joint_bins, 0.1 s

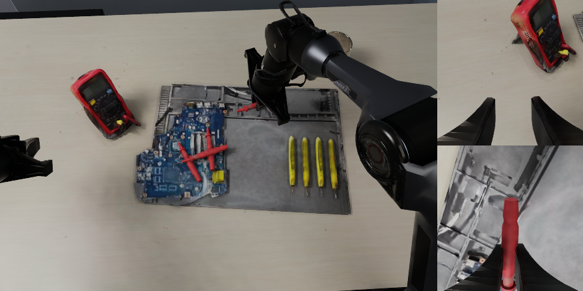R joints 29 123 -95 4 60 92, 415 -109 74, 10 6 -99, -94 -31 -12, 9. L joints 19 61 -34 -51 38 67, 286 311 166, 72 -14 -68, -19 -98 0, 29. Camera -18 -3 715, 46 -2 -89, -4 -100 0

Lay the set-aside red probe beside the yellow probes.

128 127 129 128 128 94 5 128 128 128 128 128 128 77
